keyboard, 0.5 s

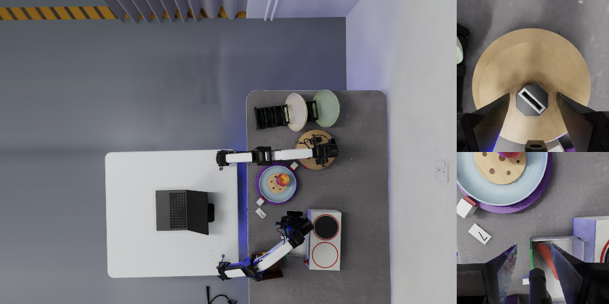R 291 1861 -340, 2 98 21, 100 0 -8, 45. L 440 1906 9, 23 97 7, 29 0 -96, 63. Camera 2005, -1 100 0, 100 1 0

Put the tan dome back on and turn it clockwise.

R> d30 f7 s44 k4 q12 l2 x1 L> a1 x63
